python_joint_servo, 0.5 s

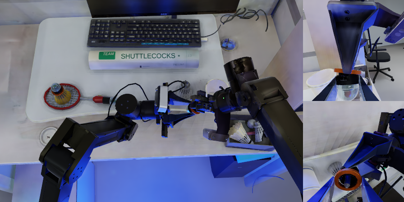R joints 14 85 80 -59 -25 -156, 328 -140 202, 24 50 -83, 2 86 52, 39. L joints -35 127 69 76 58 -7, 333 -122 181, -9 -98 18, -99 8 -8, 32. Camera 14 5 909, 43 -2 -90, -5 -100 -1
right.servo_j([0.244, 1.491, 1.399, -1.025, -0.437, -2.724])
right.gripper.move(0.039)
left.servo_j([-0.609, 2.216, 1.206, 1.324, 1.019, -0.129])
left.gripper.move(0.032)

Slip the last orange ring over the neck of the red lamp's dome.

right.servo_j([0.238, 1.541, 1.454, -1.079, -0.456, -2.754])
right.gripper.move(0.000)
left.servo_j([-0.609, 2.216, 1.207, 1.327, 1.021, -0.129])
left.gripper.move(0.000)
